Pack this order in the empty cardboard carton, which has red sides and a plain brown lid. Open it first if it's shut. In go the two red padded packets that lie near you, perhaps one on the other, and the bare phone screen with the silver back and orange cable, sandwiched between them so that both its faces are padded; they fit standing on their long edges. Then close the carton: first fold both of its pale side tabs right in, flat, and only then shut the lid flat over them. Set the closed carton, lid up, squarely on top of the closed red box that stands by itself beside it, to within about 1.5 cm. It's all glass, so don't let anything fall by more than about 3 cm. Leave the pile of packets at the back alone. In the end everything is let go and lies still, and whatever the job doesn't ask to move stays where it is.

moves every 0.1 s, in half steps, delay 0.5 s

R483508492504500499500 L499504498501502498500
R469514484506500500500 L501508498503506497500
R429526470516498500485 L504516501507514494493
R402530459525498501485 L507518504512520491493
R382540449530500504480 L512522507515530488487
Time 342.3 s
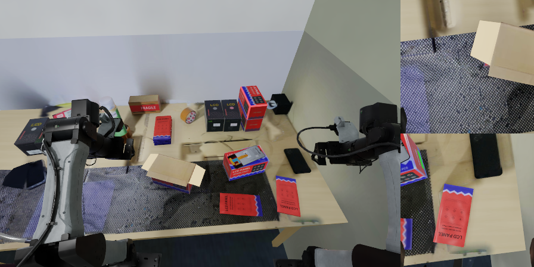C547 R609626341500589546600500498098 L433628349505590544600497495098

R381544452533506506487 L517528510517538485490
R382552462531512508482 L521540515516544481485
R385552473531518508488 L522548519515546479490
R389552487535524507484 L524546518516548477486
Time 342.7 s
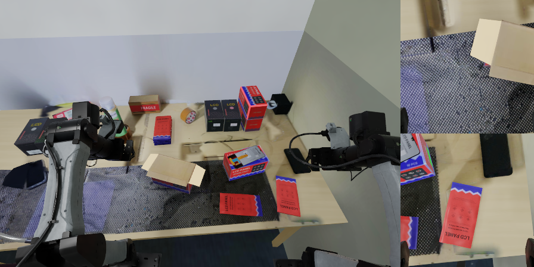C547 R597631337497585552600501505084 L432632350508589544600495492092

R390556499537526506489 L526542518518550476490
R391552505541526505484 L526540518521550478485
R390548507543524507489 L526538518525550477490
R387544504545520506484 L526536518525548477486
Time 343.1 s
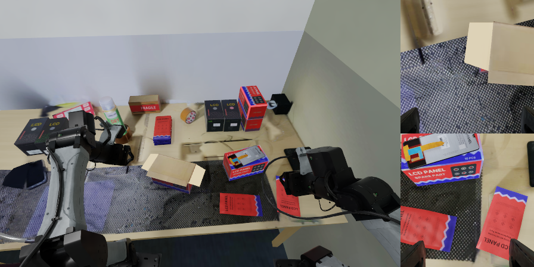C547 R571640328486575564598503518060 L432640352521586547597489477074

R387544502545516506489 L524536518525548477490
R378528502548512508484 L524534518527548476485
R371518500548508508489 L522534519529546478490
R371524498547506504486 L517526524532546479486
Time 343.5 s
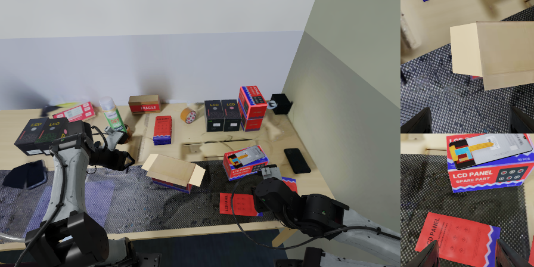C547 R546652327484564575598503519040 L434649355539580546588481456055

R371526498544504502490 L514516527534544480490
R372526502544504500492 L513516525533544478485
R375530505543502497500 L512514528533542478490
R385532521541504491495 L514516529536544480487
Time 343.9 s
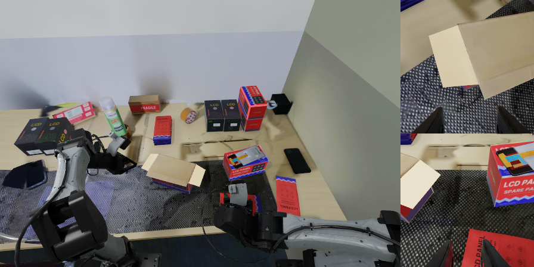C547 R522662326481546587598505519019 L436657357557571541574476438036

R394536535539506483500 L518520528536544482491
R396536537536502480500 L516514527537538484493
R395538535533500476500 L511510526536532486500
R421528530524500475500 L506500521530522490496
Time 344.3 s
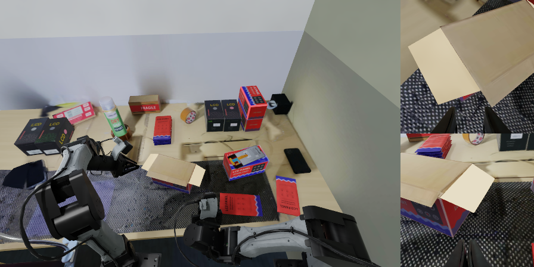C547 R497670326476525594597511521002 L438664359572562531557473422018

R444516522519502478500 L503494520527516493500
R468498513513500486500 L504488515521510494500
R481492507508500492500 L502486516517504495500
R489496507503500495500 L504488514511502495500
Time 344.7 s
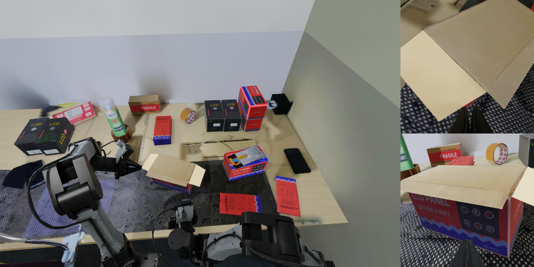C547 R477677331474505597596512525000 L439671361583552521538475411002

R491496506 L504488514509500495500
R491496506 L504488514507500494500
R493496506 L504488514507500494500
R493498506 L504488514507500494500
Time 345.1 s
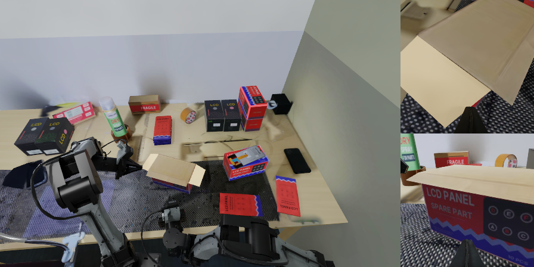C547 R471679333475500597597501525000 L439671361585550519532482407000

R491498506 L504488514507498494500
R491498506 L504488514507498494500
R493496506 L504488514507498494500
R493498506 L504488514507498494500
R493498506 L503488512507498494500
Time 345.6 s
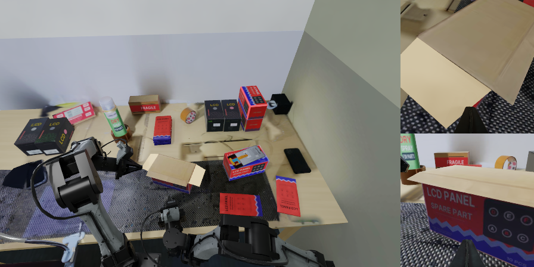C547 R471679333475500597597500525000 L439671361585550519531483407000

R493498506 L503488512507500494500
R493498506 L503490512507500494500
R493498506 L503490512507498494500
R493500506 L504490514505498495500
R497502503 L503490512505498495500
R498502501 L503490512505498495500
L503490512505498495500
L503490512505498495500
L503490512505498495500
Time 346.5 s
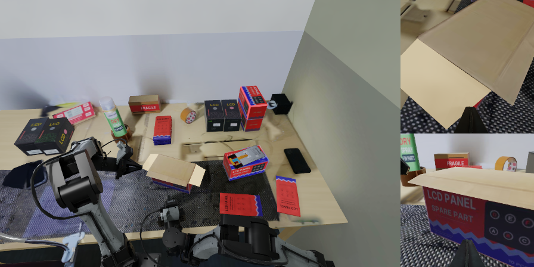C547 R471678333475500597597501525000 L439671362585549520531483407000

L503490512505498496500
L501492510
L502496508
L502496506
L501498504
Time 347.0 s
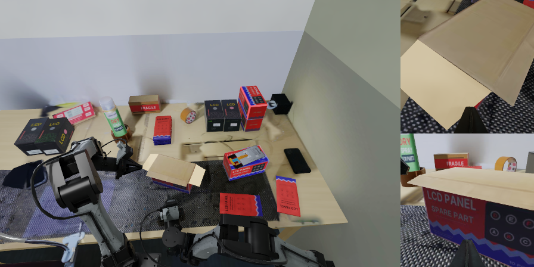C547 R471679333475500597597501525000 L439671362585548520532483407000

L501498504
R500504508 L501498504
R504506515501500498500 L501498504
R515484533502500501500 L501498504
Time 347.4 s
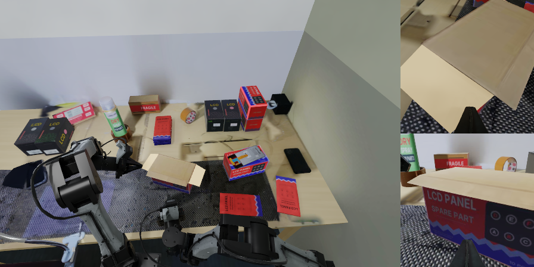C547 R471679333475500597597501525000 L439670363585547521532484407000

R525460547502500506500
R530462556502500506500
R530462556502498508500
R521464540502496508500
R515466525502496508500
R508458508502496506500
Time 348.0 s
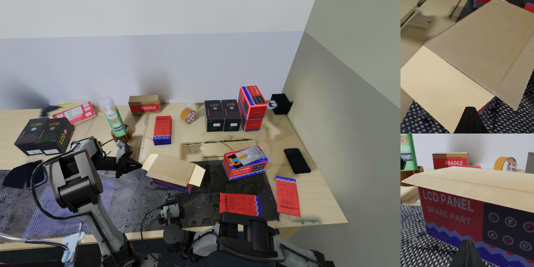C547 R472679338476500597597500524000 L439670363585547522532485407000

R506448498502496506500
R510422497502498506500
R512402499
R511378509501498512500
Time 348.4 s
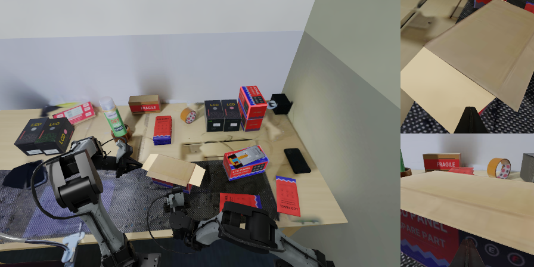C547 R476679347477500597597499523000 L439670363585547522532485406000

R512366520502498516500
R521386530497494511500 L509494495
R525408532489490507500 L519488493502500499500
R518418528491488511500 L538488494
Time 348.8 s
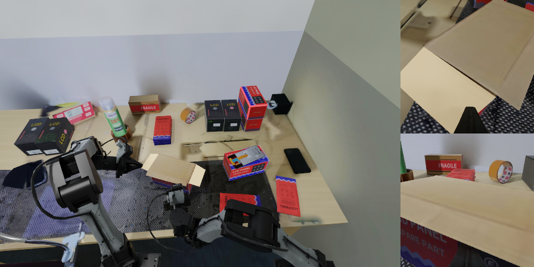C547 R475676347476500597597498524000 L439670363585547522532485406000

R510420520492488517500 L552488492
R502452506495490514500 L566484492
R496474499499494511500 L573482493495496497500
R497474497501496510500 L557490489493494496500
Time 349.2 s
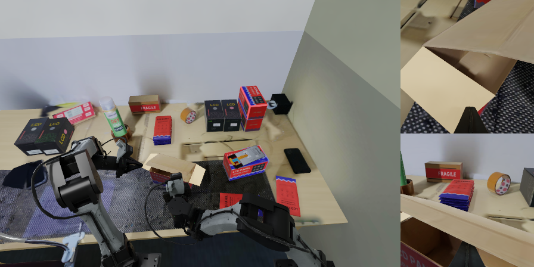C547 R477662352474505596596494526000 L440670364585547522532486406000

R501474498501498510500 L538498486488494495500
R502474499501500510500 L517516485484494494500
R504474499501500510500 L510528485484496494500
R504474499501500510500 L505534482483498498500
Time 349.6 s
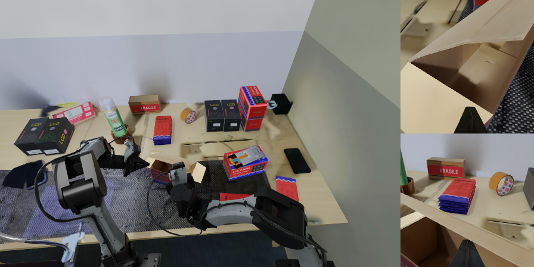C547 R478658355470509595595496530000 L448671365585548522530490405000

R504474499501500510500 L500542477483500505500
R504474499501502510500 L498542476484500509500
R506474498501502510500 L495548474482502511500
R506472498501502510500 L495548474482502511500
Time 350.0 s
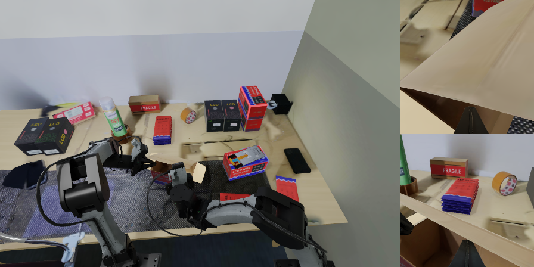C547 R477658355469509595595496531000 L454671366586547522531486406000

R504474499501500510500 L495548474482502511500
R504474499503500510500 L495548474484502511500
R504474499502502508500 L495548474484502511500
R506474498502502508500 L497548474482502511500
